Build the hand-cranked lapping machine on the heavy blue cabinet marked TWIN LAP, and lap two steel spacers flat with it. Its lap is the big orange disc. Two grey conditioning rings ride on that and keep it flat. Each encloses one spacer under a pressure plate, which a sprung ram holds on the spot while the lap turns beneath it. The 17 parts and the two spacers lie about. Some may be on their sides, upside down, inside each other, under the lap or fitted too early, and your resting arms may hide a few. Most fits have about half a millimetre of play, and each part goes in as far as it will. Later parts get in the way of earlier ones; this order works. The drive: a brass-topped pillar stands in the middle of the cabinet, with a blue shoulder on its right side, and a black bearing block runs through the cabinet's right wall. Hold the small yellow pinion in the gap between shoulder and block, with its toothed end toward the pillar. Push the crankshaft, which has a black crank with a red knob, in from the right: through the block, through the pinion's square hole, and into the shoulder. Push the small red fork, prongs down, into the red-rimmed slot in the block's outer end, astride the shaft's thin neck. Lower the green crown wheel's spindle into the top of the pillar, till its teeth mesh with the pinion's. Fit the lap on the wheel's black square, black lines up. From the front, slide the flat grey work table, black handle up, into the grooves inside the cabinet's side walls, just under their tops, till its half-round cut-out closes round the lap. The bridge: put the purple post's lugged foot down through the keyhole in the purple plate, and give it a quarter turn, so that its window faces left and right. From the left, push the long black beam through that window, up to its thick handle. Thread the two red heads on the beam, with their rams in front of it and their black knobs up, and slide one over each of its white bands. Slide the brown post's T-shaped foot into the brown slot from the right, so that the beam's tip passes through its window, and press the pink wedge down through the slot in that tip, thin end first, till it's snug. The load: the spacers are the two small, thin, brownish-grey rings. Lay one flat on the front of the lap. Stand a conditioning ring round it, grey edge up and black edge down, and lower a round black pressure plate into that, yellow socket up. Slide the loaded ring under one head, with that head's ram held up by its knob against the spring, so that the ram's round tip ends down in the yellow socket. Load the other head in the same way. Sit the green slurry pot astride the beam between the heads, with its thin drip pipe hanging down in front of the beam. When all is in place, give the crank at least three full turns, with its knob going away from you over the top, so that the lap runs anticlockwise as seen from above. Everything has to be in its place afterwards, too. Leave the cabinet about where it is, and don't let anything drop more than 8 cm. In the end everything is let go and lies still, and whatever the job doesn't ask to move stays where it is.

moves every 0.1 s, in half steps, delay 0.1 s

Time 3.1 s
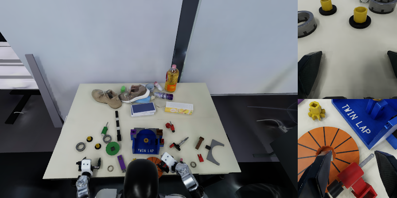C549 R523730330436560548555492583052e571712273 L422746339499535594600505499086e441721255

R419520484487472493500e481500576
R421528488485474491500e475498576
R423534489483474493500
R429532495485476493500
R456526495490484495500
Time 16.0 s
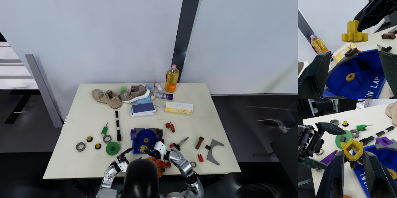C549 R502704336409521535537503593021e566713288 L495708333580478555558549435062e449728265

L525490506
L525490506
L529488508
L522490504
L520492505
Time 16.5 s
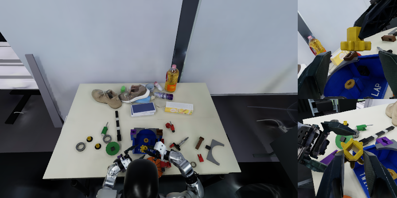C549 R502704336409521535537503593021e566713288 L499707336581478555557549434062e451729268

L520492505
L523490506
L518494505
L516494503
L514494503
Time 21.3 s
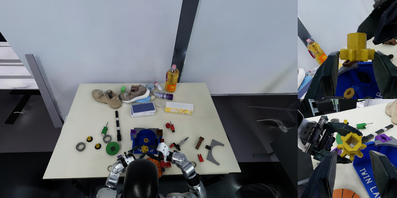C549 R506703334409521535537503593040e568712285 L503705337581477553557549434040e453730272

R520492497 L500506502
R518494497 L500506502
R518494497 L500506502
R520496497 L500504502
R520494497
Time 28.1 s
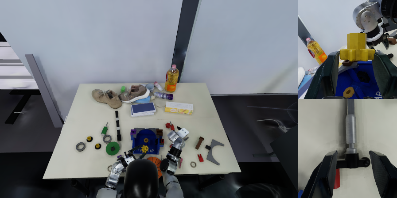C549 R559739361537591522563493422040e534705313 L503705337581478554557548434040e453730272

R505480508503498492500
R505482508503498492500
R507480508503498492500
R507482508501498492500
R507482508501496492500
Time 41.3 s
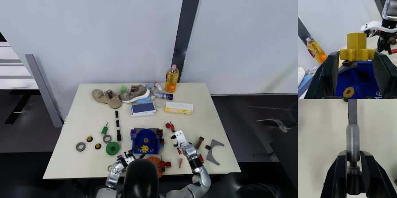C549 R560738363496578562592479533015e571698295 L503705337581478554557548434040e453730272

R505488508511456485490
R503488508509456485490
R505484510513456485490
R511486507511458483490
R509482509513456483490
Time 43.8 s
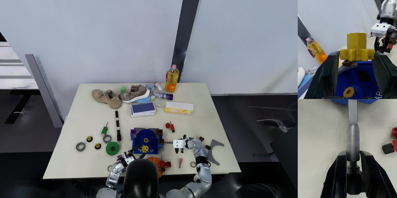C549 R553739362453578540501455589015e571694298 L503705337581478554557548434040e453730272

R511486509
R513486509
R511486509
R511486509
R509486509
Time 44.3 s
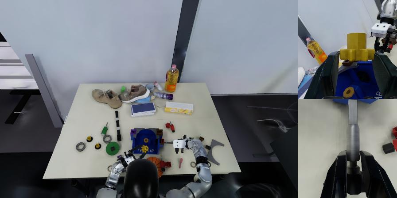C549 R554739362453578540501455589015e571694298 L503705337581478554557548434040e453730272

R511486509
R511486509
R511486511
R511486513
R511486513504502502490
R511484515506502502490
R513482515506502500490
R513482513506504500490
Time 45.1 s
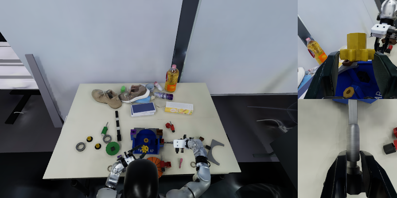C549 R554739362452578540501455589015e570694299 L503705337581478554557548434040e453730272

R511482511506504500490
R509482511506504500490
R509482511506504500490
R511484511506504500490
R511484511506504500490
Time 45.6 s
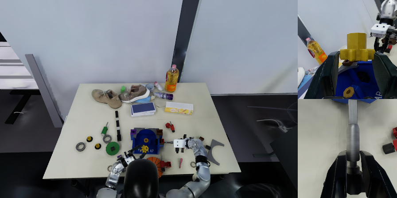C549 R554739362452578539500455589015e570694299 L503705337581478554557548434040e453730272

R511484511506504500490
R509482511506504500490
R509482511506504500490
R507486510504504500490
R507486510504504500490
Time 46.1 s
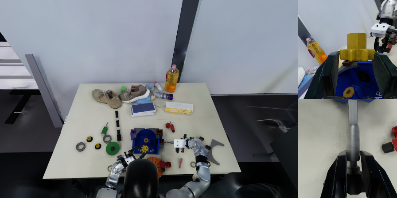C549 R554739363452578540500455589015e570694299 L503705337581478554557548434040e453730272

R507486510504504500490
R507486508506502500490
R507484508506502502490
R507486508506502502490
R509488507
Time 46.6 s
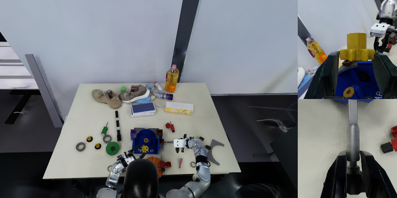C549 R554739363452578540500454589015e570694299 L503705337581478554557548434040e453730272

R509488507
R507488508
R505488508
R505488508
R505488508
R505488508
R505488508
R505488508
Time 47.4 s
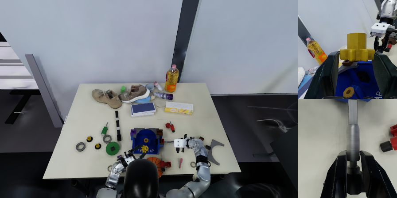C549 R555738363452578541501454589015e570694299 L503705337581478554557548434040e453730272

R502492506
R502494504
R500496502
R500496502
R500496502
R502496502
hold
R500496502
R500496502
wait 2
R502496502
R500498500
R500500500498500500490
R500502498
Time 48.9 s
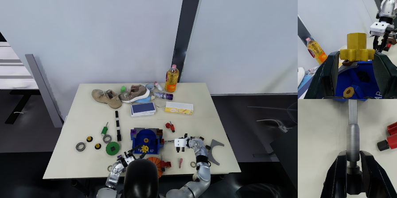C549 R555737364452577542501453588015e570694299 L503705337581478554557548434040e453730272

R500504496
R498504496
R500504496
R502506498
R502506498
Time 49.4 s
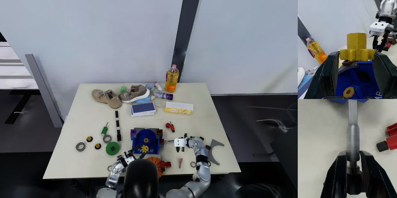C549 R555737364452577542501453588015e570694299 L503705337581478554557548434040e453730272

R502506498
R500504496
R500504496
R498504496
R500504498
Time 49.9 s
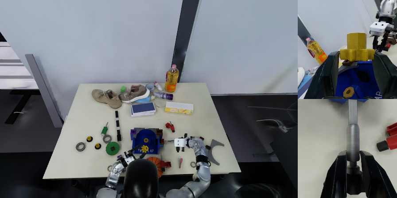C549 R555737364452577542501453588015e570694299 L503705337581478554557548434040e453730272

R502504498
R502506498
R502504498
R500504496
R500504496
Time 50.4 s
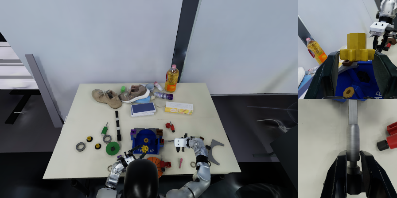C549 R555737364453577542502453588015e570694299 L503705337581478554557548434040e453730272

R500506496498498502490
R502510496
R502512494496498502490
R500508496
R498506496
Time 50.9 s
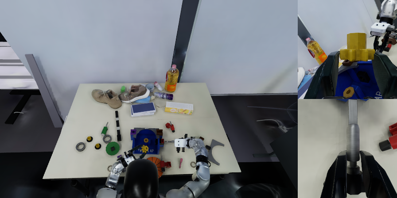C549 R555738363452577541501454589015e569694300 L503705337581478554557548434040e453730272

hold
hold
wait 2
R502500500
hold
R500498496
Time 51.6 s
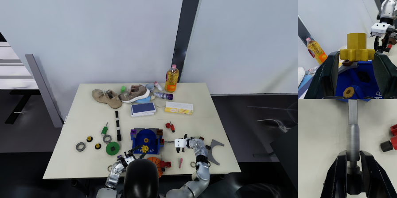C549 R555739363451577540501454589015e569694300 L503705337581478554557548434040e453730272

R494498494
R490502497
R490508499
R486508503
R482508505
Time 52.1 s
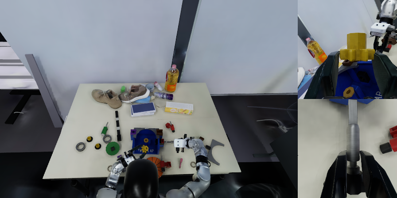C549 R554738363451577541501454589015e570694299 L503705337581478554557548434040e453730272

R476504506
R472498504
R468494500
R470494496
R478496498
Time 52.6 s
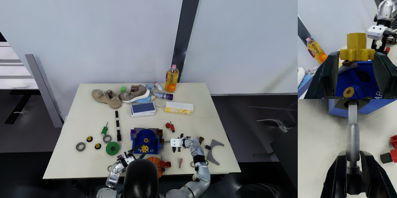C549 R549739363451577540501455589015e570694299 L503705337581478554557548434040e453730272

R480500497
R480502497
R480504495
R486504497
R488504499
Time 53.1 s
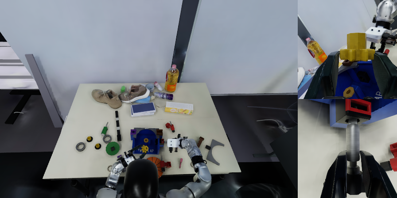C549 R544738363451577541501454589015e571694298 L503705337581478554557548434040e453730272

R486504501
R482506503
R484502503
R488500503
R492500501
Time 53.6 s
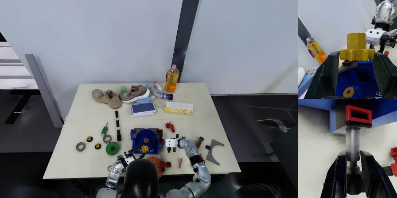C549 R542739363451577541502454589015e570695298 L503705337581478554557548434040e453730272

R494500500
R494500500
R494500500
hold
hold
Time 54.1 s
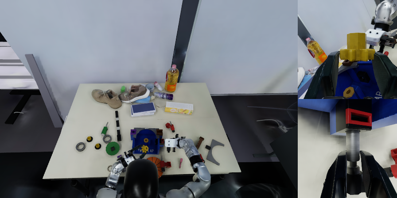C549 R541739363451577540502455589015e570695298 L503705337581478554557548434040e453730272

hold
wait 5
L502504504500500504490
R498500500 L503506508499500510490
R498500500 L507516518499496520490
R496500500 L512524525498494530490
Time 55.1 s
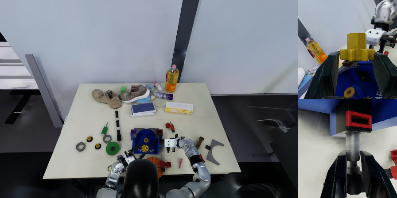C549 R540739363451577540501454589015e570695299 L504706338582480554556550433040e453730273

R498500500500500500520 L517528535501492538490
R498500500500500500520 L517532541499492544490
R500500500500500500516 L517538543497490548490
L515540543497488548490
L515540543497488548490
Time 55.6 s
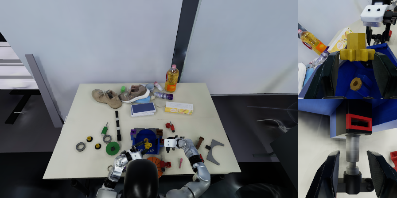C549 R540739363451577540501454589034e570695299 L508711346582504557542564435040e452729283

L513538545499488548490
R506496498 L511542547498486550490
R510488493 L509544547498486550490
R519472485 L509540547499486548490
R526458478 L508542550499486548490
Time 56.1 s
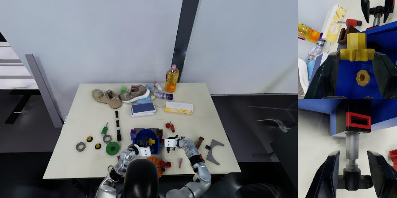C549 R541737363451577540500454589034e571694298 L512718354572532562520575437040e455725296

R522460474 L505542548499486546490
R519466479 L505542544499488544490
R511480487498502506500 L501538536500490534490
R508488493497506508500 L498532530502490524490
R508488497493512517500 L495524520501492514490
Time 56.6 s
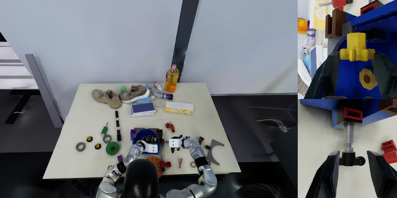C549 R545730359452577541500453588034e574690294 L515726361557551564501578437040e459720306

R512486499489516521500 L495512516504494506490
R518484503488522527500 L495500512504496502490
R520486503486526529500 L497492510
R522490504484530533493 L497492508
R522494504484530533493 L495492508
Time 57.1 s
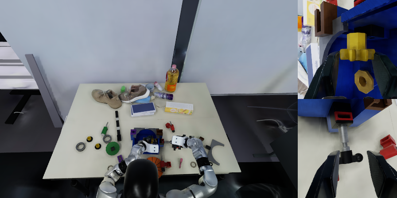C549 R547727360444572542519461590033e575690293 L515731363552555565498577436040e460720306

R522500504484530535489 L495492508
R520506505484530535492 L495492508
R522508504482530535489 L495492508
R522508504484530535493 L495492508
R522510504484528535491 L495492508
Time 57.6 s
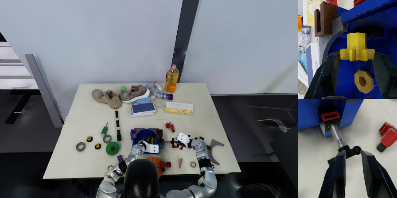C549 R551727361438562547545479587016e575692293 L515731363552555565498577436040e460720306

R522510504484528535494 L497492508
R522512504484528535494 L498496504
R524516504484530533500
R522524502484528533494
R522526502486526529500
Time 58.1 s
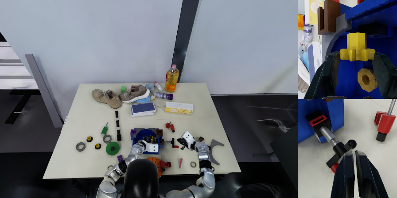C549 R555730362434552554564501577002e574695293 L514730364552554566498578437040e460720306

R518522503490520523500
R516520501491516517500
R514518499491512515500
R512520497491512515500
R512520497493510513500
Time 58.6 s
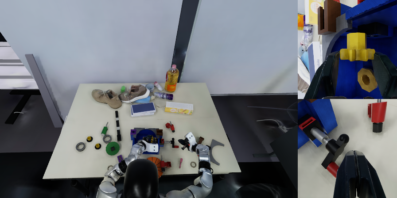C549 R557734363434547559572515568000e572698294 L514730364552554566498578437040e460720306

R510516499495510510500
R510518497495510508500
R508510497496506506500
R506508496496504504500
R504506496
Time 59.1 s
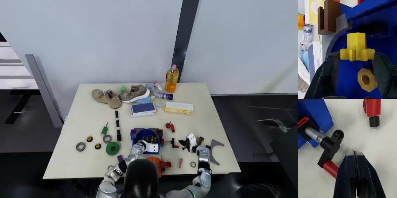C549 R559736364435544562575521563000e571700294 L514730364552554566499578437040e460720306

R502504496
R502504496
R502504498
R502504496
R502504496
R502502496
R504502496
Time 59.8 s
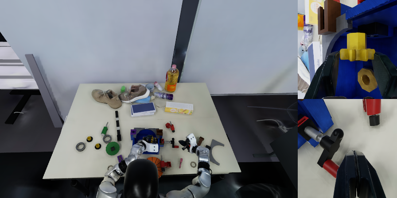C549 R559736364435544562575522563000e571700295 L514730364552554566499578437040e460720306

R504502498
R504502498
R504504496
R504502496
R504502496
R504502496 L500500502502500500490
R504502496 L500500502504500502490
R504502496 L500504502
R504504496 L498508500
R502504498 L498512500
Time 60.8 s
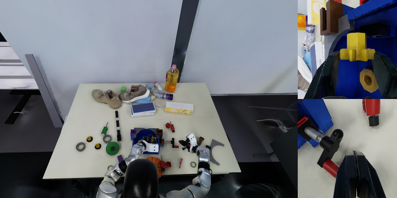C549 R559736364435544562575522563000e571700294 L515729364552553567499579439040e460720306

R502506496 L498516500
R502506496 L498520500
R500504496 L498522498
R500504498 L500526498
R502504498 L500526498
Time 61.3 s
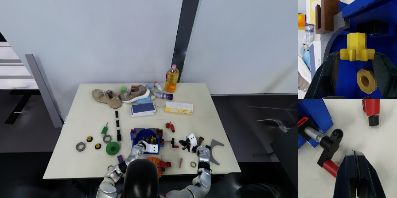C549 R559736364435544562575522563000e571700294 L514731365551552568498580440040e460721305

R504504498 L500526498
R502504498 L500530498
L500536498
L498536496492500503490
L498538494490500503490
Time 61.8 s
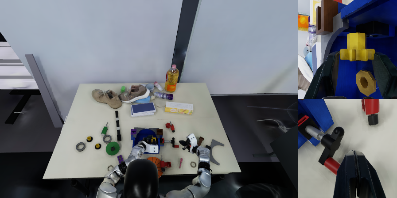C549 R559736363435544562575523562000e571700294 L515732365552549570500582443040e460721304

L495540492488500503490
L495540492488498505490
L493540492488498505490
L493540492488498505490
L493540492488500507490
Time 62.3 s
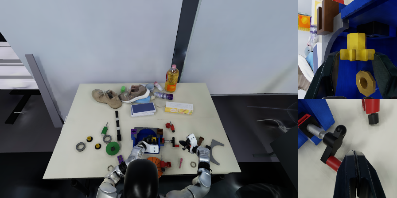C549 R559737363435544562575523562000e571700294 L515732366553547571501583444040e460721304

L493540490486500507490
L493540490486500507490
L491540491486500507490
L491538493488500507490
L493538492488500505490
L493538490486500505490
L493540490486500507490
L493540490486500507490
L493538490486500507490
R498500498500498496500 L493534492488500505490
R498500496498496494500 L493528492490500505490
R495500492495494484500 L496516494492500503490
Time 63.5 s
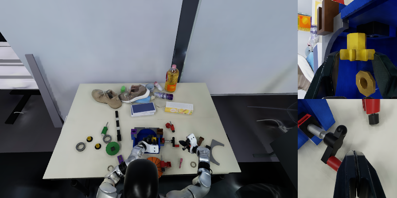C549 R559736363435545561574522563000e571700294 L515732366553547571501583444040e460721304

R497504490490492479500 L500504496494500502490
R493504486488486469500 L500500496488500501490
R491510485483484465500 L500496496480500501490
R495508482483484461500 L502494498470500500490
R495508480481484461500 L500492498462500499490
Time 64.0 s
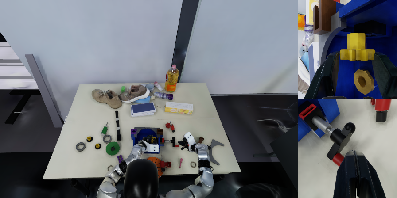C549 R557736361439559552572514568000e573696294 L515731365552553567499579438040e461720306

R494510478481484461500 L498502498454500499490
R497510480483486461500 L496506496452500501490
R501510482485488465500 L498508496450500502490
R501508484486488469500 L496508494450498502490
R505506490490492477500 L496506494452498499490
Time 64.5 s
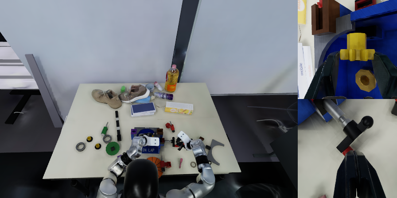C549 R555736358451578537565505576000e573690296 L516730365552571548498556417040e465713313

R506504494493494482500 L496504494454500499490
R506508494495498488500 L498504494464500499490
R506508498499500492500 L498504496474500500490
R504514498 L500504496484500499490
R506520498 L500500498492500499490
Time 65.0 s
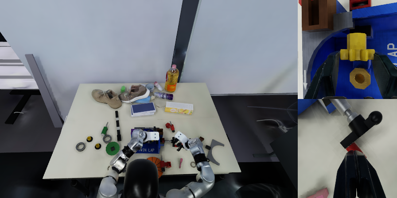C549 R554737356457584532562503578000e572689297 L515730364551581529499534406040e468706318

R504520500
R502520502 L502496498
R502520506 L502496498e490488507
R507522508 L502496498e490488507
R509520511 L504496498
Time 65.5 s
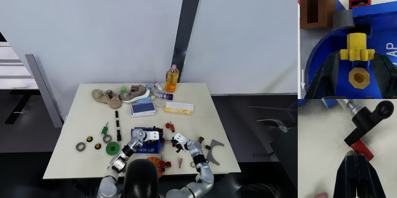C549 R554742356456584532562502578000e572691297 L515730364551582527500532405040e468706318

R511522511 L506498498
R511520513 L502496500
R511516517 L502496500
R509510517 L500496500
R509506513 L500496500
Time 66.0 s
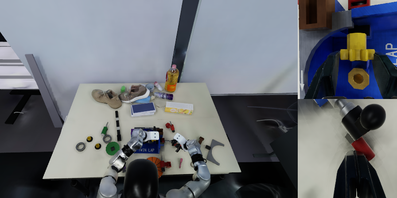C549 R554746359456584532562502578000e570693300 L515731364551582527499532405040e467705319

R509504507 L500496500
R508502503 L500496500
R506498498
R506496494 L502496500
R511488489
